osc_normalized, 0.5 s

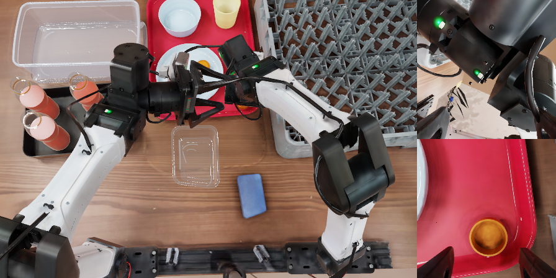R 401 -72 68, 32 -3 -95, -13 -99 -2, 50. L 313 -3 268, 14 -96 -23, 33 -17 93, 69. Camera 24 31 890, 30 -1 -95, -3 -100 0

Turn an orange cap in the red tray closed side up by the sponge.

[-0.003, 0.000, -0.007, -0.001, -0.004, -0.003, -0.06, 0.000, 0.000, 0.000, 0.000, 0.000, 0.000, -0.41]
